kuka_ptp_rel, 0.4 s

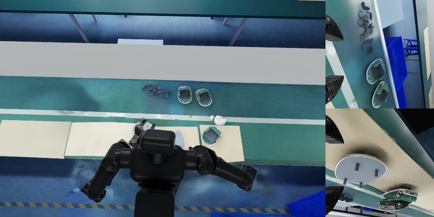R joints 45 -65 26 -93 75 -6 -39, 109 -266 91, 50 71 -50, 29 41 87, 73. L joints 47 29 -14 -156 14 38 9, 281 85 307, 77 -40 -50, -43 -90 6, 61. Camera -33 -22 1506, 34 1 -94, 3 -100 0

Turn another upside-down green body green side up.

R: PTP_REL {A1 -5.46, A2 5.16, A3 2.97, A4 5.92, A5 4.27, A6 -2.22, A7 -5.25}
R: GRIP(73.7)
L: GRIP(61.6)
